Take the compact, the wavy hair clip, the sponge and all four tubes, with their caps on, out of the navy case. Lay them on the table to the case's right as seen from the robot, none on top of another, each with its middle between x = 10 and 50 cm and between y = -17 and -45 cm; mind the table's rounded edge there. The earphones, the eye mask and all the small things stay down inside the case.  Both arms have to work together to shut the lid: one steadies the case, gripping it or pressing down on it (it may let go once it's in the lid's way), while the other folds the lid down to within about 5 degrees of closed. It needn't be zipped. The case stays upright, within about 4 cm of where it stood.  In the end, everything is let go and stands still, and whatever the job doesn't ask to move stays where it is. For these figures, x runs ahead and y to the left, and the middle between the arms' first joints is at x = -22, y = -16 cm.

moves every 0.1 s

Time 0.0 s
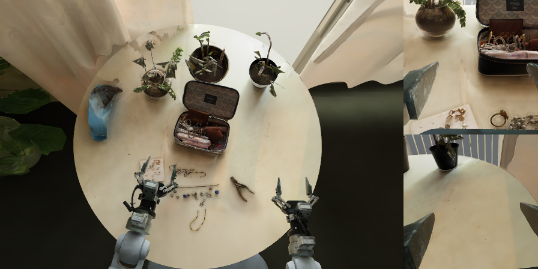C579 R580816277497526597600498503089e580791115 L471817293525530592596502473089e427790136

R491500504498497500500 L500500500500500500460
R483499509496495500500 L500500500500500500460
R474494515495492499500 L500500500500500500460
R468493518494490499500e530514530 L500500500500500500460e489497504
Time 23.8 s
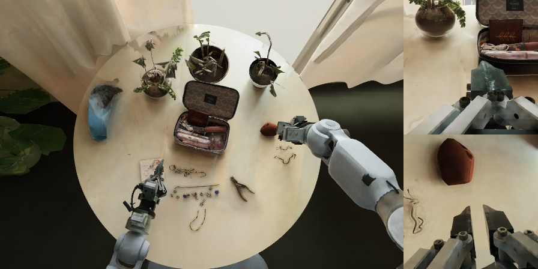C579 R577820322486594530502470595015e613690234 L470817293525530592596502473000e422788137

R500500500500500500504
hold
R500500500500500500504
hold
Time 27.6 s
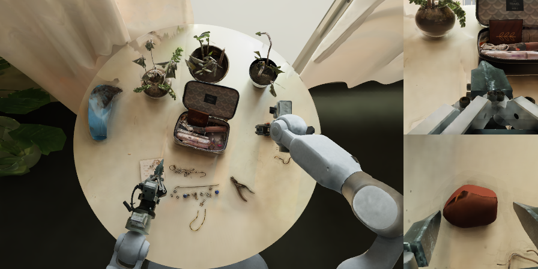C579 R567833322499597526600500503077e602701246 L470817293525530592596502473000e422788137

R496507499500503502500
R497506499
R499506500
R499508500e508515499
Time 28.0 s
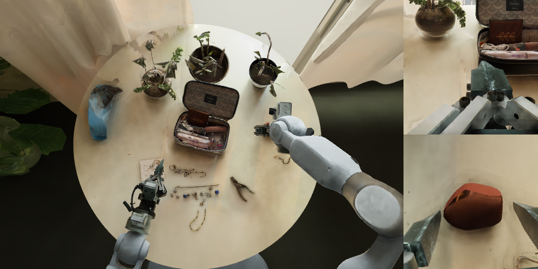C579 R566836322499596526600501501077e604705246 L470817293525530592596502473000e422788137

R499508500e510517499
R497508499
R499505499
hold
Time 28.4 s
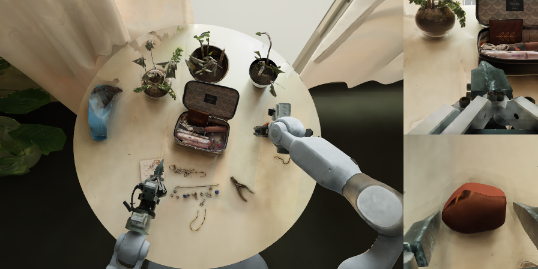C579 R566838321498597526600501501077e606709246 L470817293525530592596502473000e422788137

hold
hold
R499500500500500500494
R499500500500500500494
R499500500500500500488
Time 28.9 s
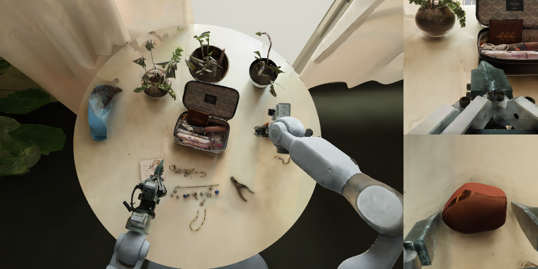C579 R566838321498597526600502501073e606709246 L470817293525530592596502473000e422788137

R500500500500500500488
R500500500500500500488
R500500500500500500488
R500500500500500500488
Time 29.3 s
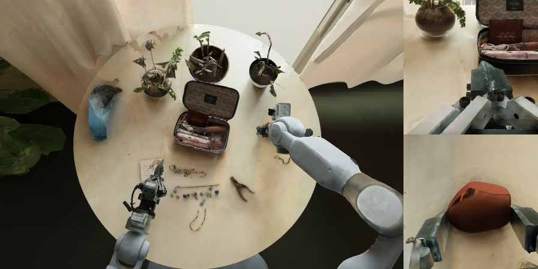C579 R566838321498597526600501501059e606709246 L470817293525530592596502473000e422788137

R500500500500500500488
R500500500499500500488
R500500500499500500488
R499500500500500500494
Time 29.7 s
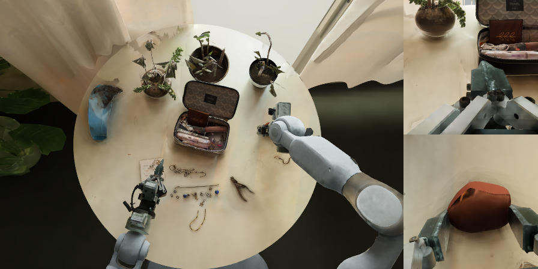C579 R566838322499597526600501501057e606709246 L470817293525530592596502473000e422788137

R499500499500500500494
R499500499500500500494
R500500499500500500504
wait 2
R500491500
R500481500
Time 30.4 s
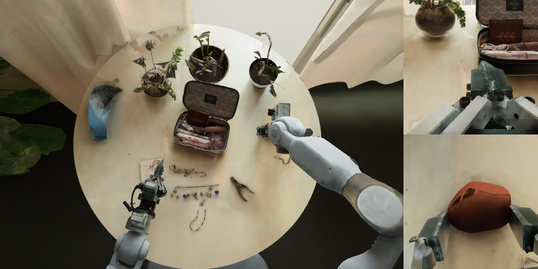C579 R566837321498597525600502501057e606708246 L470817293525530592596502473000e422788137

R511476503501494500500
R520476504501488500500e520490485
R531487502500486500500e521494485
R530496502500485501500
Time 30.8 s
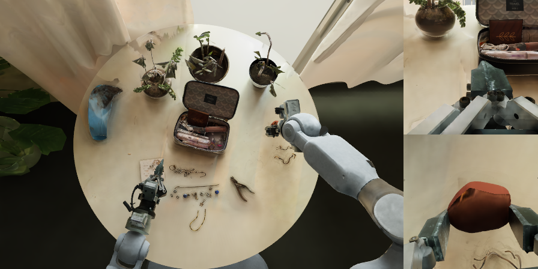C579 R573830321493597524598502520057e612704241 L470817293525530592596502473000e422788137

R523500502500492500500
R519504502501495500500
R516507502501492500500e492490502
R519510500500493500500e488488505
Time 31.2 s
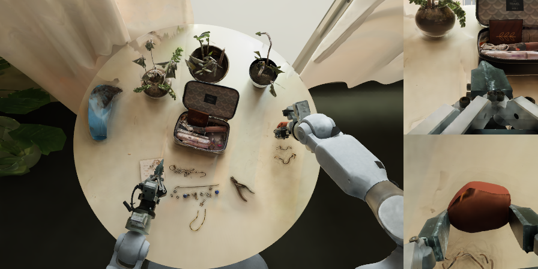C579 R579833321488597523595504532057e614703240 L470817293525530592596502473000e422788137

R520505503500494497500
R513502504500496498500
R506504503
R504506501e484492508
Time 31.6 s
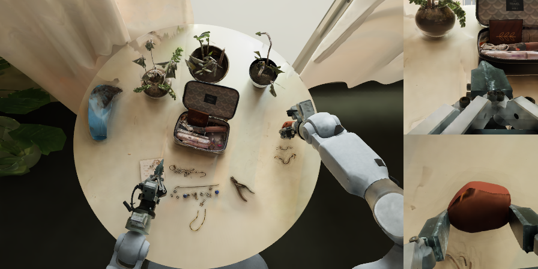C579 R582834322488597523593503536057e611702241 L470817293525530592596502473000e422788137

R503508500e480490509
R508506502501498498500
R506505503
R504504502e488497506
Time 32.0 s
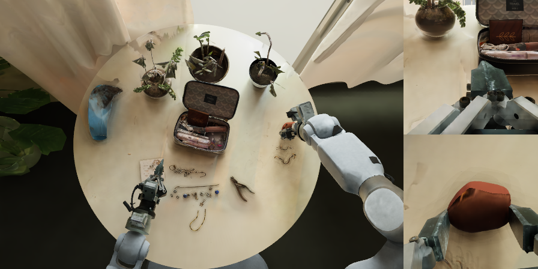C579 R583837322488597523593502538057e607700243 L470817293525530592596502473000e422788137

R502503501e488496505
R504500502
R503499502
R503499502
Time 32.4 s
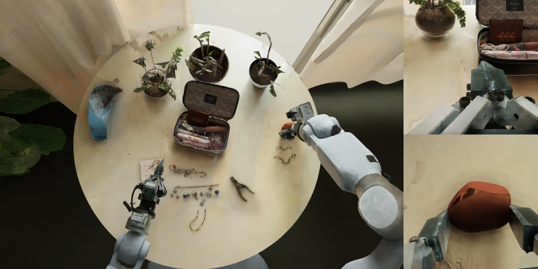C579 R583838322489597523593502538057e604699244 L470817293525530592596502473000e422788137

R502499502
R501499502
hold
hold
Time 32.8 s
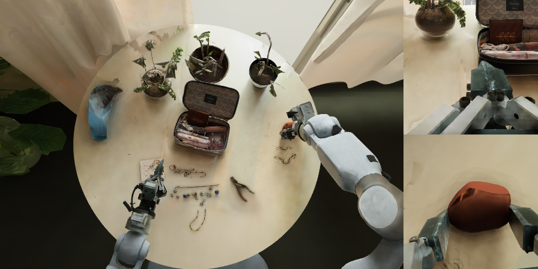C579 R584838322489597523593502538057e604699244 L470817293525530592596502473000e422788137

hold
hold
R500500500500500500514
R500500500500500500511
R500500500500500500508
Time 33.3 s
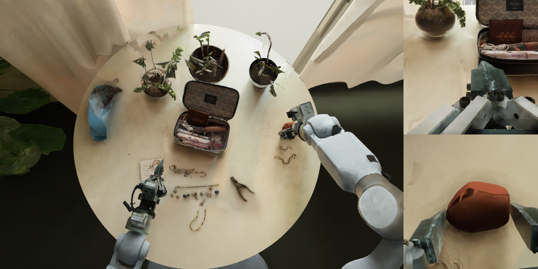C579 R584838322489597523593502538067e604699244 L470817293525530592596502473000e422788137

hold
hold
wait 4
R500490500
R500481500
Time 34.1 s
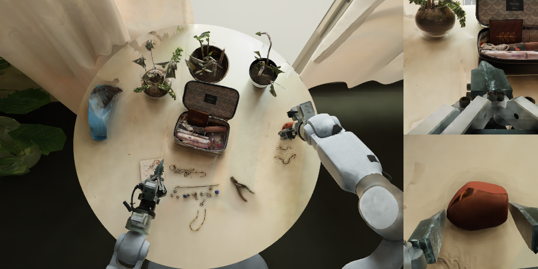C579 R584835322489597523593501538067e604697243 L470817293525530592596502473000e422788137

R497465500500498500500
R494454499500497501500e492464488
R480457502503491501500e485465490
R470466502504485499500
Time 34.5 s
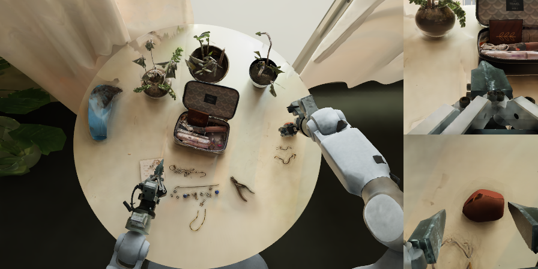C579 R578819323486596524588501547067e601686240 L470817293525530592596502473000e422788137

R462484497503483500500
R462493499504483501500
R475500497502489501500
R474500498502489501500
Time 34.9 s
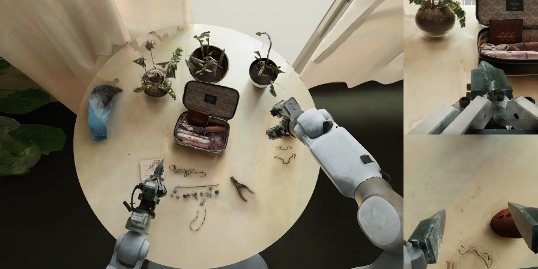C579 R566816323481595525577499564067e597683240 L470817293525530592596502473000e422788137

R468500499503485502500
R473501498501489502500
R475503497501490501500
R468503499503486501500
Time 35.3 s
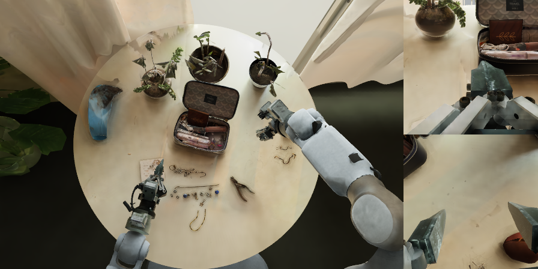C579 R554816323474593524564497577067e595683242 L470817293525530592596502473000e422788137

R473502498502489502500
R473503497501489502500e504511504
R469503498502486502500e506515506
R472501499501490503500
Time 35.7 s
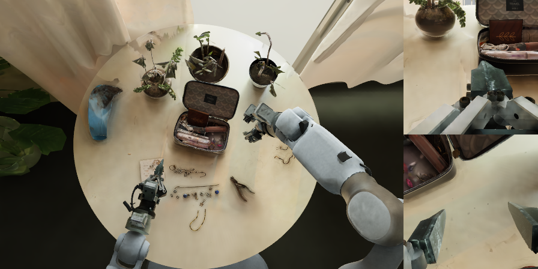C579 R543816323468592522549496587067e594687244 L470817293525530592596502473000e422788137

R474501499501490503500
R468501500502485503500
R474502499501489502500e503515506
R475502500501490502500e506518506
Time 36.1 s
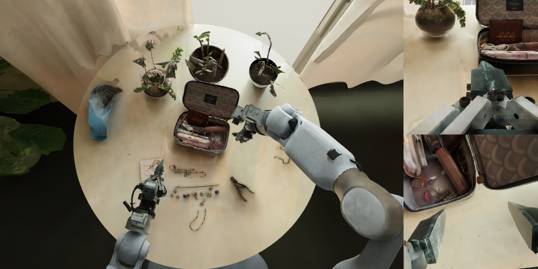C579 R532816323462591518533495594067e592690246 L470817293525530592596502473000e422788137

R467501500501487504500
R473501500501490503500
R476503500501490502500e499516507
R476504499501488502500e501521507
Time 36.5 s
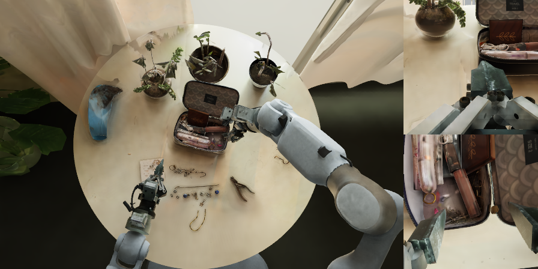C579 R521817323457589512516494599067e591695249 L470817293525530592596502473000e422788137

R473503499500490504500
R484502500500495503500
R490507501500497501500
R492511500500497501500e503518504
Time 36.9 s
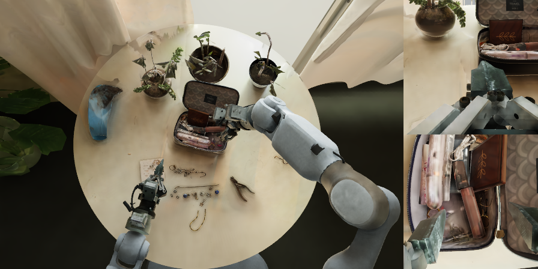C579 R516817323454588509509494599067e590699251 L470817293525530592596502473000e422788137

R492512498500496501500e506520504
R493509498
R494507500500499501500
R495507500500498501500
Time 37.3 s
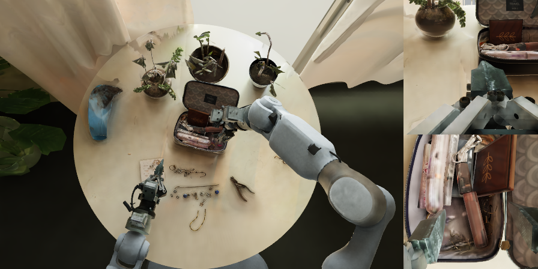C579 R513821323452588507505494600067e591705252 L470817293525530592596502473000e422788137

R495508499e504514502
R495508499500498500500e505516502
R495505499
R498502500
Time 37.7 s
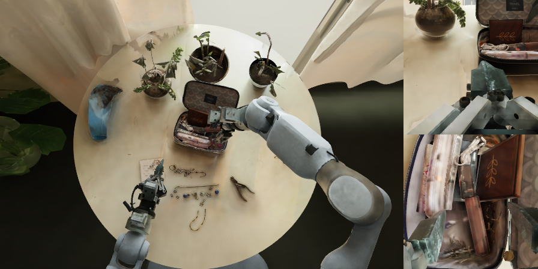C579 R511823323452588506502494600067e591710253 L470817293525530592596502473000e422788137

hold
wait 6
R500507500500498500494
R499513500500497500494
R498517500500498500488
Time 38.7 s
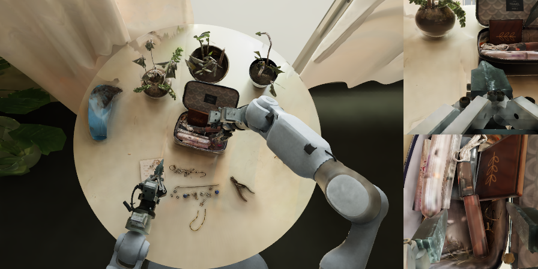C579 R511826323451587506500494600062e591712253 L470817293525530592596502473000e422788137

R498516499500498500488e502519502
R497519495499498500488e503521502
R496521489497499501488
R496523485497498500488
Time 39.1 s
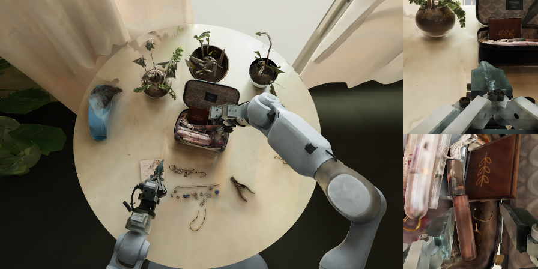C579 R512826327451587508500491600050e592715253 L470817293525530592596502473000e422788137

R497525482496498499488e501517501
R497525481496498499488
R496527476495498499488
R497531474494498499492e501519501
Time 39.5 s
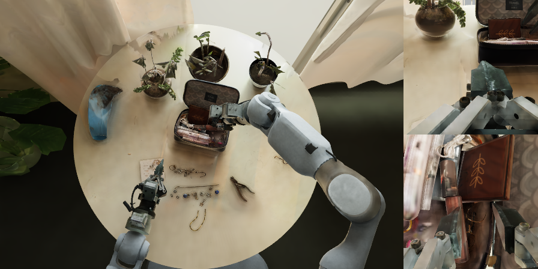C579 R512826330450586510501488599034e592717253 L470817293525530592596502473000e422788137

R498528475494498499500e502519500
R498528473494498499500
R499529470493498498500e499515501
R499525472494498498500
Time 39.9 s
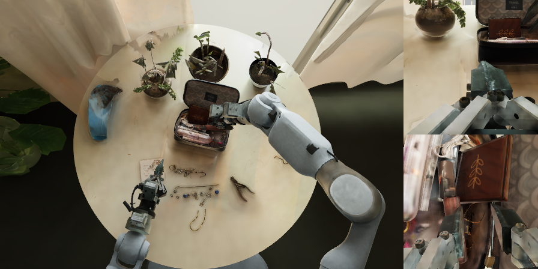C579 R511826330450586511501488599031e594719253 L470817293525530592596502473000e422788137

R499525472494497498500
R499525472494497498500
R499525473494497498500
R499525473494497498500
R499525473494497498500
R499523473494497498500
R499520473494497498500
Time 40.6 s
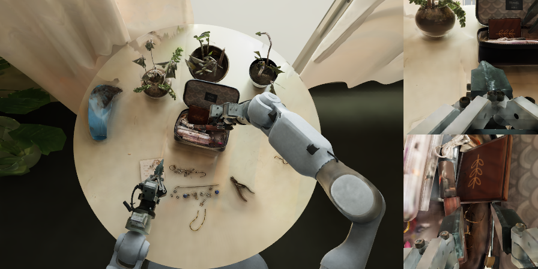C579 R511826330450586511501488599031e594719253 L470817293525530592596502473000e422788137

R499517473494497498500
R499515473494498498500
R500513476494498498500
R501512479495498498500e504508499
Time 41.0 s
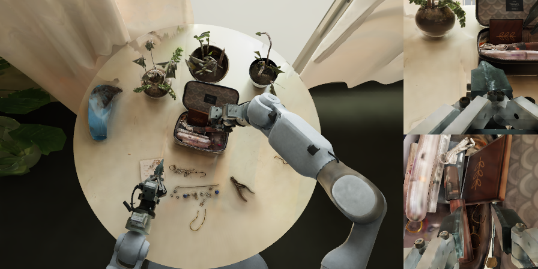C579 R511825327450586508500490600031e594719253 L470817293525530592596502473000e422788137

R502510482496498497500e505508498
R501508483496499499500
R500505487497499499500
R500494498
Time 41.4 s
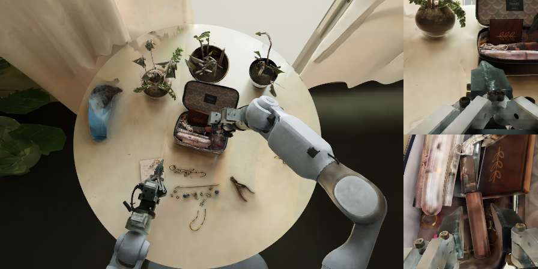C579 R512828322452588504499495600031e596720252 L470817293525530592596502473000e422788137

R499491500
R499491500
R499491500
R499491500e506501498
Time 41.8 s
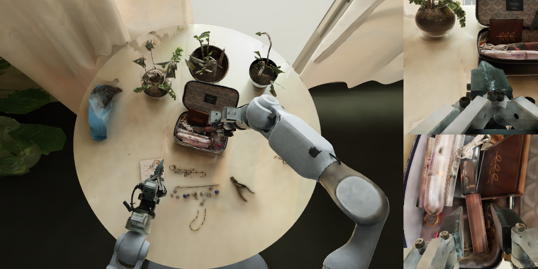C579 R512825323452588504498494600031e596719252 L470817293525530592596502473000e422788137

R498491500e506502498
R497492499
R498496498
R499498499
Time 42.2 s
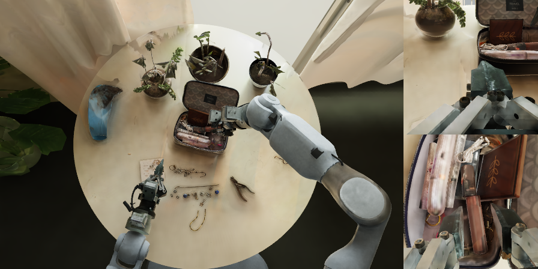C579 R511823322452588504499495600031e598719252 L470817293525530592596502473000e422788137

R499498500
R499498501
hold
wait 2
R499506500
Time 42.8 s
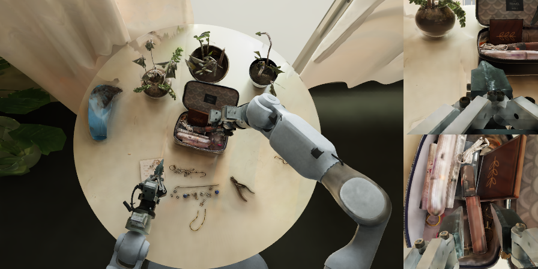C579 R511822323452587504498494600031e598719252 L470817293525530592596502473000e422788137

R497513500501501501500
R497519499
R498520496
R499517498
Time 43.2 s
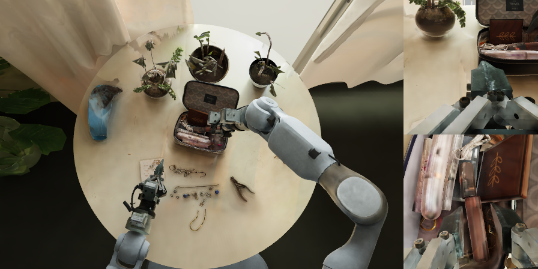C579 R510828323451587505499493600031e597723252 L470817293525530592596502473000e422788137

R499514499499501500500e500515500
R499512499e501514500
R498508499
R501508500
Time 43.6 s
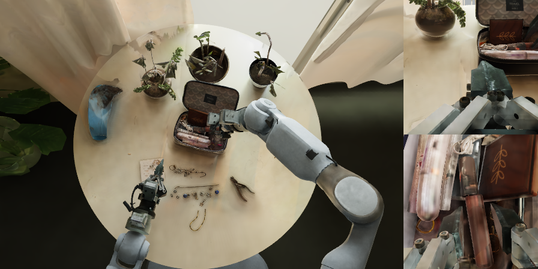C579 R510832323451587505500494600031e597727252 L470817293525530592596502473000e422788137

R500508500
R499510499
R500509499
R500506499
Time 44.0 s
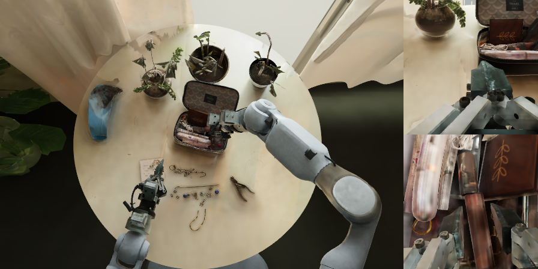C579 R510834323451587505500494600031e596728252 L470817293525530592596502473000e422788137

R500503499
R500503499e502505499
R500503499e502505499
R500502498
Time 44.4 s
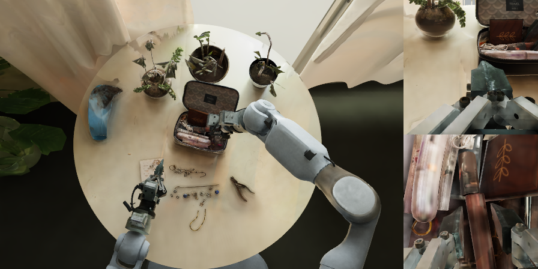C579 R510834323451587505500494600031e596729252 L470817293525530592596502473000e422788137

hold
hold
R500500500500500500469
R500501500500500500469
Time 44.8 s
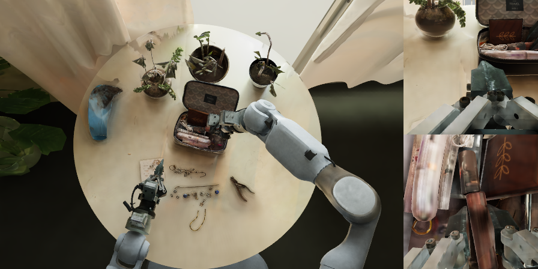C579 R510835323451587505500494600022e597729252 L470817293525530592596502473000e422788137

R500501500500500500479
R500500500500500500480
R500500500500500500479
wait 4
R500490500
R500480500
R498463502
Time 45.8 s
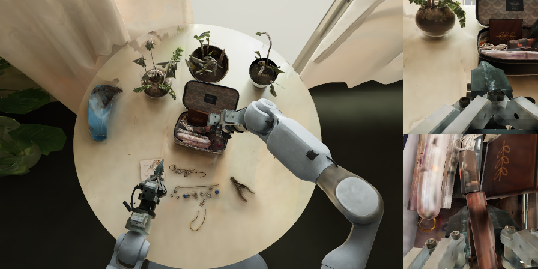C579 R511830322451587504500495600021e598727251 L470817293525530592596502473000e422788137

R497451502
R510459503502500499490
R524472503502501498490e519487490
R530483502e519492490
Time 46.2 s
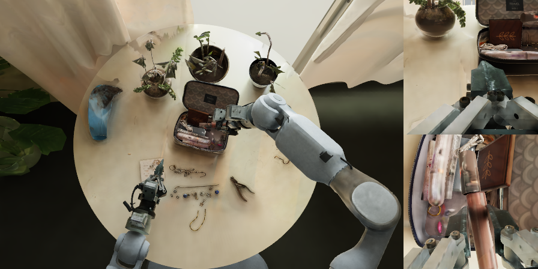C579 R517817323453588506501494600021e604719249 L470817293525530592596502473000e422788137

R529489502500501499490
R533495502500501498490
R537499502500502497490
R525499501
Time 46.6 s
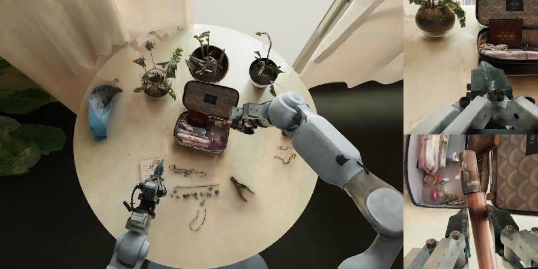C579 R530816323456589506504495600021e610717245 L470817293525530592596502473000e422788137

R523499501501501498490
R529500500
R538500501500501498490
R526499502
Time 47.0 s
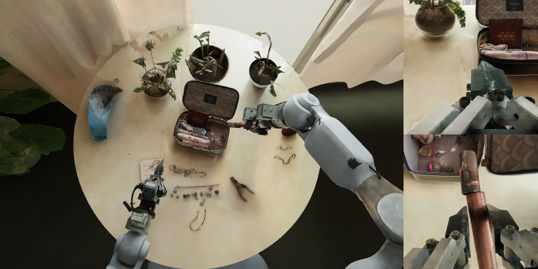C579 R541817323458591507504495600021e615717242 L470817293525530592596502473000e422788137

R522506503501502498490e509507494
R525515502500501498490e509511494
R529521499499502498490
R519513501
